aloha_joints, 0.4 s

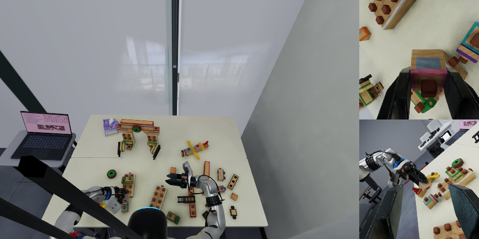R joints -44 -41 7 10 70 56 54, 300 -45 195, 14 99 2, 76 -9 -64, 49. L joints -66 94 -70 4 4 -50 -34, 265 173 98, 26 -55 -80, -46 66 -60, 31. Camera -62 -68 1000, 68 -4 -73, -3 -100 2
[-1.153, 1.638, -1.215, 0.068, 0.078, -0.874, -0.587, 0.38, -0.769, -0.723, 0.115, 0.167, 1.229, 0.974, 0.946, 0.60]

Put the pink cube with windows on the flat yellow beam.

[-1.171, 1.705, -1.202, 0.091, 0.250, -0.868, -0.746, 0.00, -0.768, -0.723, 0.115, 0.167, 1.229, 0.974, 0.946, 0.61]
